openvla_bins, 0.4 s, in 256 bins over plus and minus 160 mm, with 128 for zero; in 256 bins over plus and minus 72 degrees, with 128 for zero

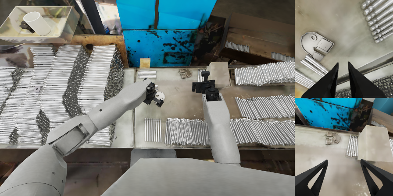R 369 -105 831, 11 -45 89, 98 -8 -16, 89. L 8 21 838, 2 41 91, -58 75 -32, 25. Base. Head 0 66. Camera 840, -1 -40 -91

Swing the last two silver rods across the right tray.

128 128 128 128 128 128 252 125 209 100 127 148 174 69 128 128 128 128 128
